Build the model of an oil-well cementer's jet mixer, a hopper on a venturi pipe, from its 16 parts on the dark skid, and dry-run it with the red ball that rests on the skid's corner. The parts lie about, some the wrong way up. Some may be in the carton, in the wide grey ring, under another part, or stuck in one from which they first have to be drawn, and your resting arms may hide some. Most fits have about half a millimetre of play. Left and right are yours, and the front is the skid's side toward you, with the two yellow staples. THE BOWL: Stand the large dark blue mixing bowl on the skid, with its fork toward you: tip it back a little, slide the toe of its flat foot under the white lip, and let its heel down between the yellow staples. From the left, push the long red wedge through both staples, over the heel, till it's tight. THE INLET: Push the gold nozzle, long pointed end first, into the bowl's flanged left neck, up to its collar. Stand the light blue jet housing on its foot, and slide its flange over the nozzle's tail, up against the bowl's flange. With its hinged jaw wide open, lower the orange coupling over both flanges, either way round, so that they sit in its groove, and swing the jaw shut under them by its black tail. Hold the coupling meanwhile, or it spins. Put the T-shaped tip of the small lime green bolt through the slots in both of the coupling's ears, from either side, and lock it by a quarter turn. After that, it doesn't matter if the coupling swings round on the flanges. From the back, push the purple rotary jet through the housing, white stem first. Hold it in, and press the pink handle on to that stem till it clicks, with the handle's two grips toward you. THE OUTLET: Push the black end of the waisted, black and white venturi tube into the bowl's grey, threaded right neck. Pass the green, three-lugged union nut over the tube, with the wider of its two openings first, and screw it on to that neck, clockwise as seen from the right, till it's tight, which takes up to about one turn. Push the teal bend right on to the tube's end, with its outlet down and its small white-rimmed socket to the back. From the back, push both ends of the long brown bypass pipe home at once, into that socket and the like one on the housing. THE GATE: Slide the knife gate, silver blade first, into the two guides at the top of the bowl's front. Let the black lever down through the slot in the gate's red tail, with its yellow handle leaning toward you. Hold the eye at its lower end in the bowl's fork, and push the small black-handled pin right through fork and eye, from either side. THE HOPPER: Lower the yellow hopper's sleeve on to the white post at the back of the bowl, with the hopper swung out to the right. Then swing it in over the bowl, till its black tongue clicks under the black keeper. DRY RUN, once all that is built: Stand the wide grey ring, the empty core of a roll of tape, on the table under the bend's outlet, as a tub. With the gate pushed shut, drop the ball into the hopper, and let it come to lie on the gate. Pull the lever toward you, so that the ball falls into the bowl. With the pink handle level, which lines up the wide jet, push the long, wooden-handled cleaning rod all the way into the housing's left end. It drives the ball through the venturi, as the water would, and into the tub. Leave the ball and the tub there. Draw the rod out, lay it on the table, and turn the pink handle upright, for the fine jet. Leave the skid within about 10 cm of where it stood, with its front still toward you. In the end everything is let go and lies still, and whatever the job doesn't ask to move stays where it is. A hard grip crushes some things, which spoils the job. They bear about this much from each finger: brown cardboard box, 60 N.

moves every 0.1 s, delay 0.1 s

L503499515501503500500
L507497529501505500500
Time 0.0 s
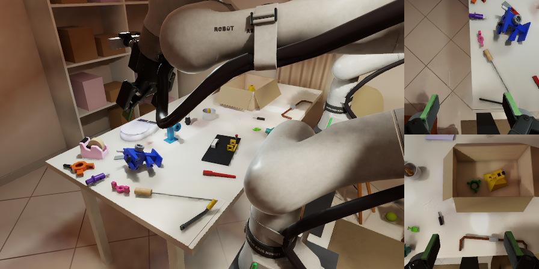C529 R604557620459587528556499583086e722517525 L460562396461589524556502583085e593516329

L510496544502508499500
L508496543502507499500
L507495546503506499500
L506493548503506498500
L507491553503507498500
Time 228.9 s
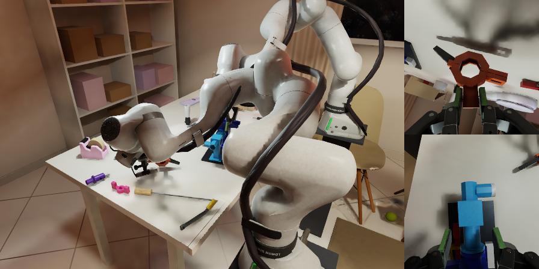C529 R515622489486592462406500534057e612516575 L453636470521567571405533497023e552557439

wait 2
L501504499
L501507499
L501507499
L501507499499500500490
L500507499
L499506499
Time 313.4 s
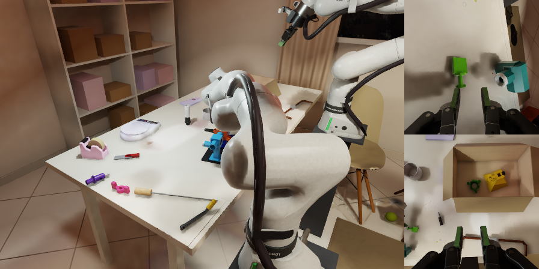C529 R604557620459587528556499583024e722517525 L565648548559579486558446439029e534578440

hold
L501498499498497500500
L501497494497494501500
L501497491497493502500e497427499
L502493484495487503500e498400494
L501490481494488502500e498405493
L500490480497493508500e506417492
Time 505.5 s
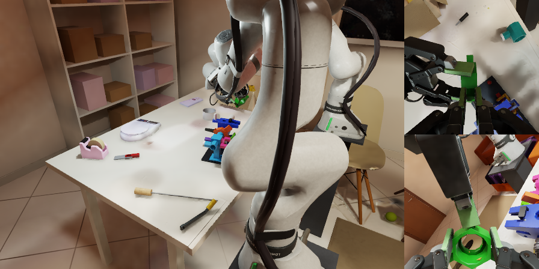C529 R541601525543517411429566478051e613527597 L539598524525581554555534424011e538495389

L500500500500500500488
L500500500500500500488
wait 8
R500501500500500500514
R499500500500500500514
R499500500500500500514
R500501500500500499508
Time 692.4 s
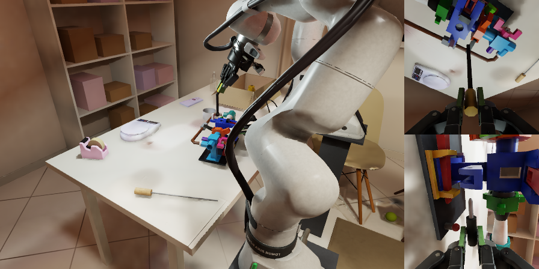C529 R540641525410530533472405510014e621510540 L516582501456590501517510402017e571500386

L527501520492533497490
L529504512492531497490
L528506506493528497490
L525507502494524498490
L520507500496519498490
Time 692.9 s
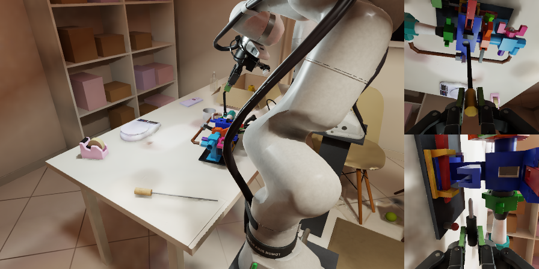C529 R540641525410530533472405510014e622509540 L524583508460591509482501402017e566498386

L516508499496514498490
L513509499497511498490
L510509500497509498490
L510509500498509498490
L510509501498508499490
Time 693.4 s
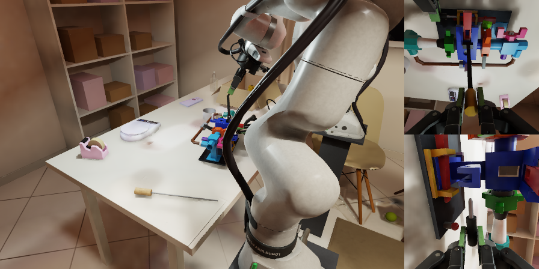C529 R540641525410530533472405511014e622509540 L527586507462592511472500404017e564497384

L510509501498508499490
L509506501498507499490
L508505501498507499490
L508505500498506499490
L508505500498506499490
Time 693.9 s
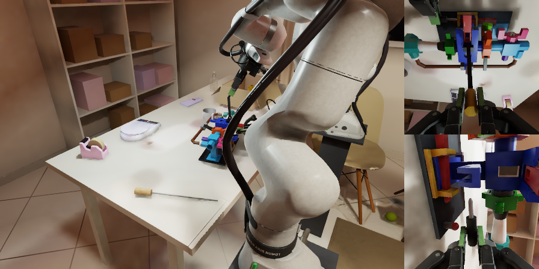C529 R540641525410530533472405511014e622509540 L528588507462592512469500405017e564497384

L507505500498505499490
L507505500498505498490
L507505500498504498490
L506505499498503498490
L504505499
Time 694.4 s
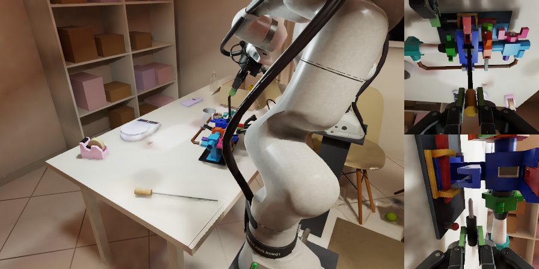C529 R540641525410530533472405511014e622509540 L529588508462592512466499406017e564497384

L503505499
L503505499
L502505499
L502501500
L501498500500500499490
L504499500500500498490
L506500500499500497490
L506502500499500497490
L505505500499500497490
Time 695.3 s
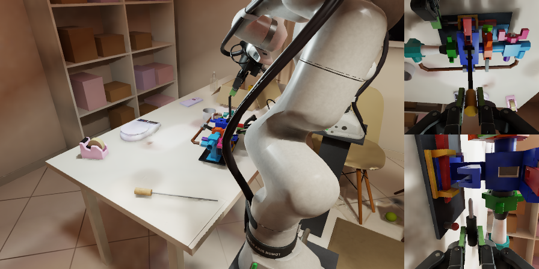C529 R540641525410530533472405511014e622509540 L530588508463592513465499406017e563496384

L504507500
L503509500
L503509500
L503509500
L503509499
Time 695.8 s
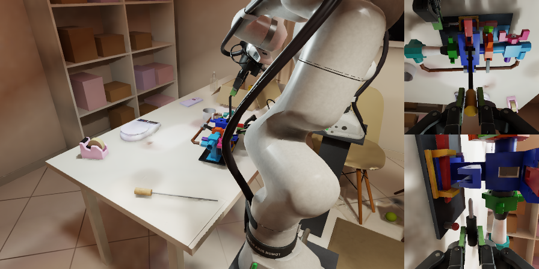C529 R540641525410530533472405511014e622509540 L530588508464592513465499406017e562496384

L503509499
L502509499
L502509499
L502509499
L502509499
L501504499
L500499500500500499490
L501496500499500496490
L501493500498500493490
L501493500498500493490
L501494500498500494490
L503494500498500496490
L504495500498500497490
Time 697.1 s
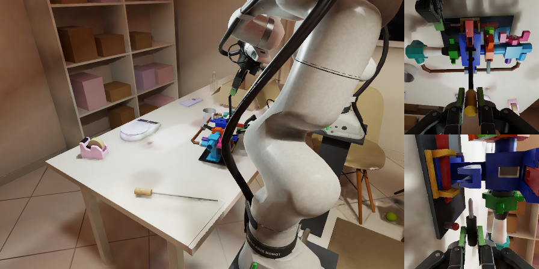C529 R540641525410530533472405511014e622509540 L530587508467594513465501406017e560495384

L504495500498500498490
L503495500
L502495501
L500495501
L499496501
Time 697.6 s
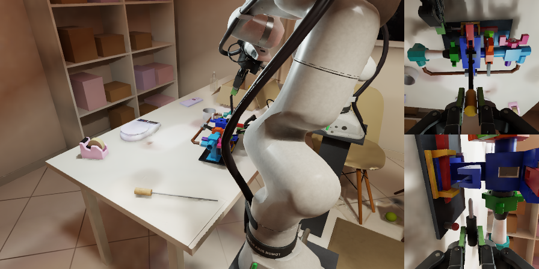C529 R540641525410530533472405511014e622509540 L531587508470595512465501406017e559495384

L498498501
hold
hold
hold
hold
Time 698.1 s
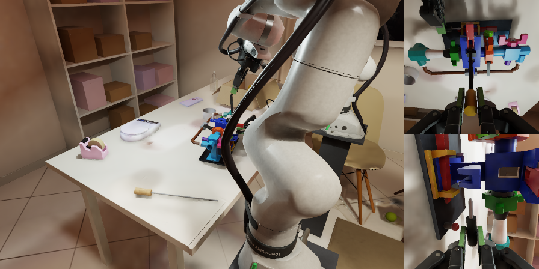C529 R540641525410530533472405511014e622509540 L531586508470595512465500406017e559495384

hold
hold
hold
hold
hold
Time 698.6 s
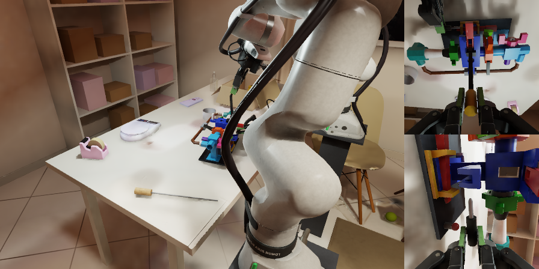C529 R540641525410530533472405511014e622509540 L531586508469594511465500406017e560496384

hold
L500502500500500498490
L500505500500501497490
L500507500
L500508500
L501510500
L502511500
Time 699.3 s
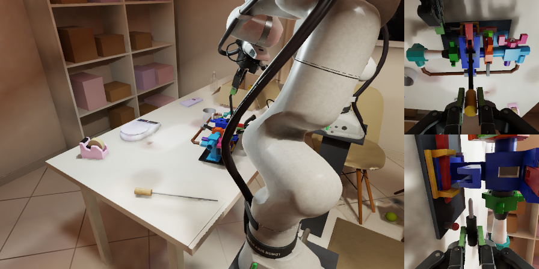C529 R540641525410530533472405511014e622509540 L530587508471595511465500406017e560496385

L502513500
L502514501
L501512501
L500509501
L500507501
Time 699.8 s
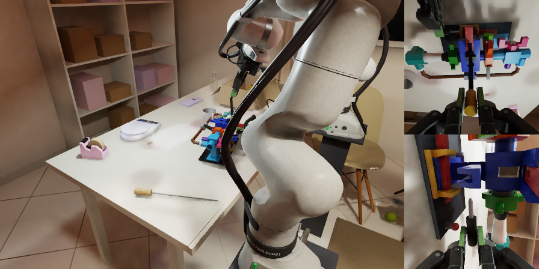C529 R540641525410530533472405511014e622509540 L531589508471595510465499406017e561496386

L500506501
L500506501
L500506501
L500505500
L501504500
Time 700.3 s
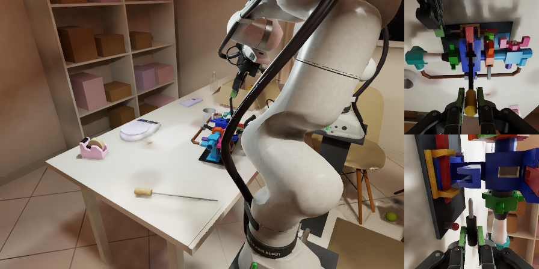C529 R540641525410530533472405511014e622509540 L530590508471595511465500406017e561496386

L501502500
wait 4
L501501500
L501503499
L502505499
L502506499
